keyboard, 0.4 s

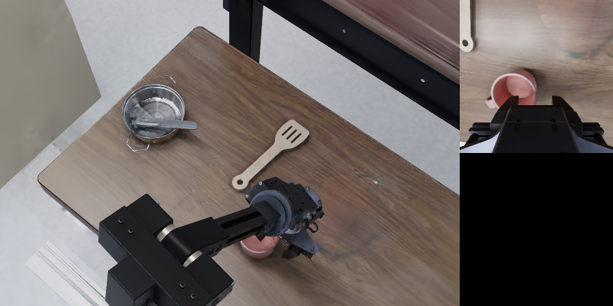R 67 853 294, -7 100 6, 81 9 -58, 37. Camera 922, 0 89 45, 100 0 0

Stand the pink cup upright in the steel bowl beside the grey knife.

> f8 w1 i1 l1 x1
